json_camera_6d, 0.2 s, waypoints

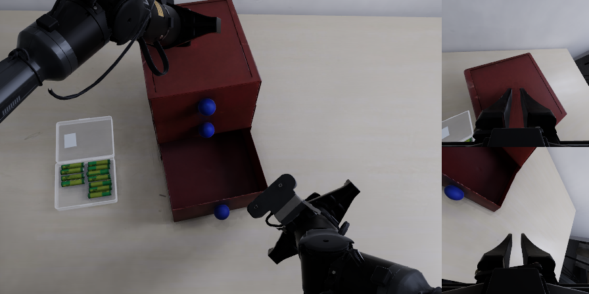R 143 100 646, 12 -15 98, 70 -69 -19, 16. L -60 -188 632, 30 -16 94, 95 8 -29, 16. Camera 722, 5 -46 -89
{"right": {"position": [0.143, 0.100, 0.646], "rotation": [-0.704, -0.710, -0.022, 0.700, -0.688, -0.193], "gripper": 0.016}, "left": {"position": [-0.060, -0.188, 0.632], "rotation": [0.025, -0.984, -0.177, 0.954, 0.076, -0.291], "gripper": 0.016}}

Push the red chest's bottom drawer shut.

{"right": {"position": [0.088, 0.121, 0.681], "rotation": [-0.878, -0.477, -0.034, 0.466, -0.838, -0.286], "gripper": 0.016}, "left": {"position": [-0.059, -0.189, 0.646], "rotation": [-0.011, -0.983, -0.185, 0.948, 0.049, -0.314], "gripper": 0.016}}
